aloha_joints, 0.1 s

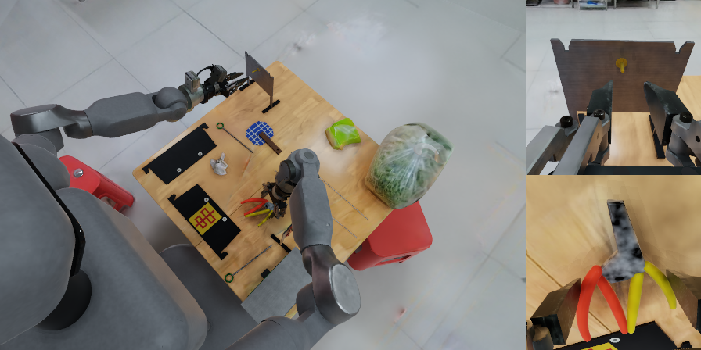R joints -9 81 -46 57 159 -23 80, 399 49 27, -31 14 -94, -36 -93 -2, 75. L joints 48 -38 4 -77 -56 -7 -5, 641 426 183, 95 -5 -30, -6 -100 0, 28. Camera 171 -177 1111, 26 28 -93, 73 -68 0
[0.841, -0.657, 0.065, -1.349, -0.970, -0.129, -0.093, 0.31, -0.160, 1.408, -0.811, 0.992, 2.771, -0.410, 1.388, 0.86]

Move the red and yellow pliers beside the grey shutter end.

[0.841, -0.657, 0.065, -1.349, -0.970, -0.129, -0.093, 0.32, -0.149, 1.412, -0.802, 0.949, 2.779, -0.438, 1.379, 0.39]
